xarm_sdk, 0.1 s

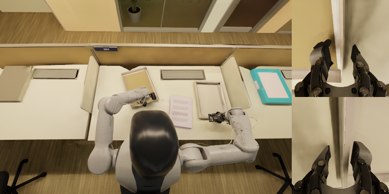R 288 -634 26, 8 17 -98, 100 -4 7, 44. L 433 24 25, 0 0 -100, -95 -31 0, 40. Camera 80 18 1106, 37 -1 -93, -1 -100 1
right.set_servo_cartesian([287.6, -634.4, 25.6, 176.0, -9.9, 88.4])
right.set_gripper_position(307)
left.set_servo_cartesian([432.6, 23.5, 24.6, -179.9, -0.1, -71.9])
left.set_gripper_position(279)

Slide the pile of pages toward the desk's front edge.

right.set_servo_cartesian([287.4, -634.3, 31.7, 176.0, -9.9, 88.4])
left.set_servo_cartesian([432.2, 23.4, 29.8, -179.9, -0.1, -71.9])
left.set_gripper_position(283)
